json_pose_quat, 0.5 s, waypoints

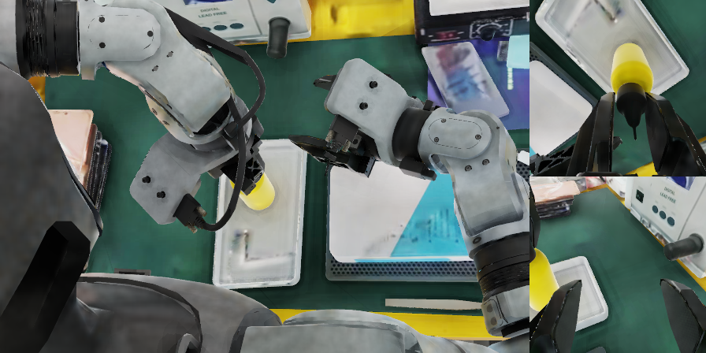R 256 -68 77, 32 89 -31, 94 -34 -1, 56. L 193 -9 90, -3 1 -100, 64 77 -1, 20. Camera 1 -196 698, 28 25 -93, 10 -97 -23
{"right": {"position": [0.256, -0.068, 0.077], "rotation": [0.340, -0.666, -0.461, -0.478], "gripper": 0.056}, "left": {"position": [0.193, -0.009, 0.090], "rotation": [0.017, -0.339, -0.940, 0.000], "gripper": 0.020}}

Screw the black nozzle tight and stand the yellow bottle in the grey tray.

{"right": {"position": [0.260, -0.072, 0.079], "rotation": [0.336, -0.667, -0.457, -0.483]}, "left": {"position": [0.197, -0.013, 0.088], "rotation": [0.001, -0.340, -0.940, 0.004], "gripper": 0.000}}
